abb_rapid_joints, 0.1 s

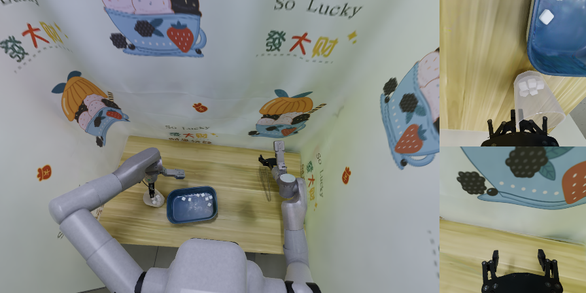R joints 15 15 -7 -103 21 61 -2, 563 -228 142, 79 14 -60, 17 -99 -1, 70. L joints -110 49 135 -95 -29 55 -64, 374 345 91, -15 23 -96, -95 -32 7, 5. Camera 74 -11 1181, 46 3 -89, 6 -100 0
T_ROB_R: MoveAbsJ [14.5,15.3,-6.7,-102.7,21.0,61.3,-1.9], vmax, fine, tool0;
T_ROB_R: g_MoveTo 70.0;
T_ROB_L: MoveAbsJ [-110.1,49.1,135.2,-94.8,-29.4,55.3,-64.3], vmax, fine, tool0;
T_ROB_L: g_MoveTo 5.1;

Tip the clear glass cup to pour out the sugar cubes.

T_ROB_L: MoveAbsJ [-109.9,55.1,132.6,-89.6,-31.8,47.0,-63.7], vmax, fine, tool0;
T_ROB_L: g_MoveTo 0.0;
